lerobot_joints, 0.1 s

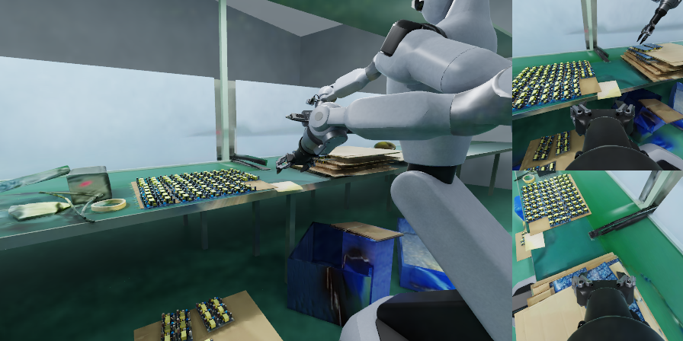R joints -134 -76 63 43 89 -23 -60, 706 -126 150, 17 36 -92, 90 -43 0, 90. L joints 121 -71 -70 -137 -27 30 28, 297 321 90, 78 -23 -58, -27 -96 1, 90. Camera -366 862 259, 84 -51 -19, -52 -85 0
{"right_j1.pos": -133.8, "right_j2.pos": -76.1, "right_j3.pos": 63.4, "right_j4.pos": 42.8, "right_j5.pos": 88.7, "right_j6.pos": -23.1, "right_j7.pos": -59.7, "right_grip.pos": 100, "left_j1.pos": 121.2, "left_j2.pos": -70.8, "left_j3.pos": -70.3, "left_j4.pos": -137.3, "left_j5.pos": -26.6, "left_j6.pos": 29.9, "left_j7.pos": 28.0, "left_grip.pos": 100}

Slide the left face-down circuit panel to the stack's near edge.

{"right_j1.pos": -136.3, "right_j2.pos": -78.2, "right_j3.pos": 64.0, "right_j4.pos": 39.5, "right_j5.pos": 89.3, "right_j6.pos": -23.3, "right_j7.pos": -59.7, "right_grip.pos": 100, "left_j1.pos": 121.2, "left_j2.pos": -70.8, "left_j3.pos": -70.3, "left_j4.pos": -137.3, "left_j5.pos": -26.6, "left_j6.pos": 29.9, "left_j7.pos": 28.0, "left_grip.pos": 100}
